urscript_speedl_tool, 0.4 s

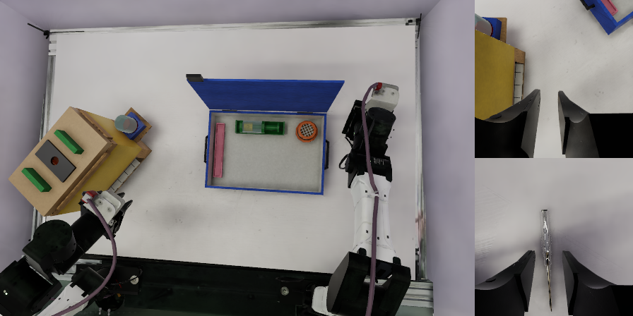R 223 861 147, 20 72 67, 96 -2 -27, 33. L -355 673 -57, 38 66 64, 78 14 -61, 21. Camera 896, -13 99 5, 99 13 0

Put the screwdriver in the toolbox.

speedl(in_tool([-0.004, 0.000, 0.005, 0.01, -0.01, 0.01]), a=5) # right
rq_move(175) # right
speedl(in_tool([0.000, 0.000, 0.000, 0.00, 0.00, 0.00]), a=5) # left
rq_move(203) # left
